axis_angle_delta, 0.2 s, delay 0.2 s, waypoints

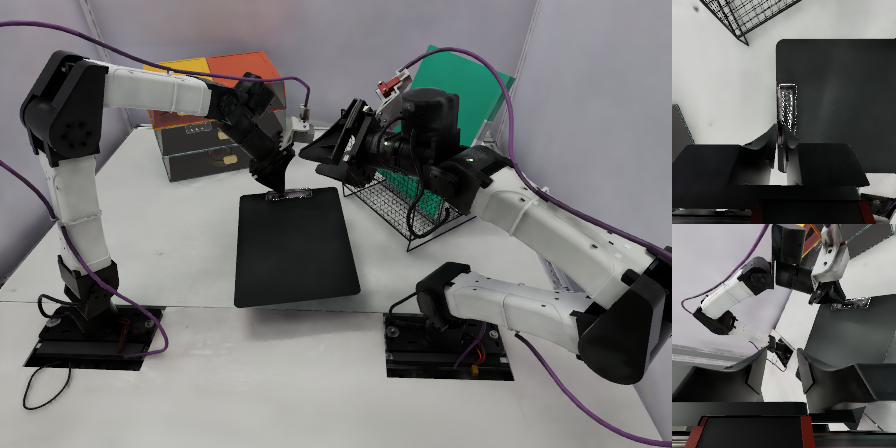R 139 -84 281, 54 83 -14, 43 -42 -80, 50. L 309 13 104, 12 -60 -79, -98 -17 -2, 6. Camera -437 -137 637, 76 3 -65, 4 -100 0

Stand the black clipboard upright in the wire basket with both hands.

right position: -2.2 0.5 -1.4; rotation: 0.39 0.56 0.73 19.0; gripper: 4.9
left position: -5.2 5.8 6.0; rotation: -0.05 -0.10 -0.99 4.9; gripper: 0.0
